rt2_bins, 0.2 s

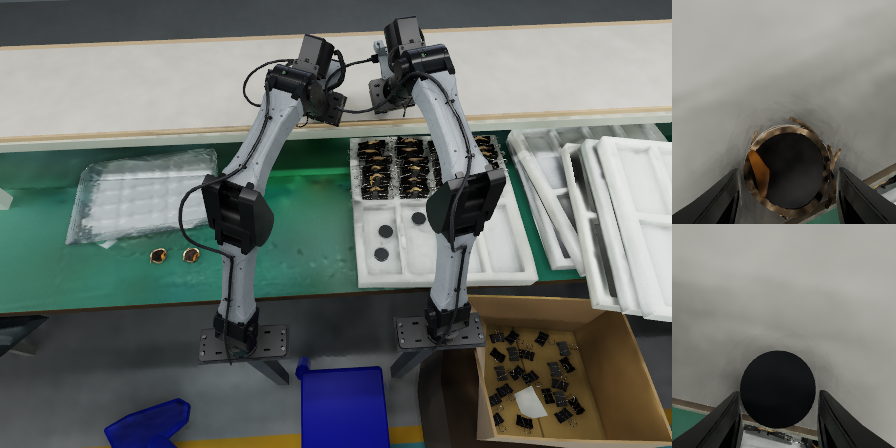R 472 -126 292, 54 13 -83, 22 -97 0, 46. L 475 6 272, 55 -26 -79, -42 -91 0, 58. Camera -190 24 918, 48 -3 -88, -6 -100 0

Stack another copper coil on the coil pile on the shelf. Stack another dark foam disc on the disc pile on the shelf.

0 99 112 130 128 127 124 136 101 155 130 128 128 135 103
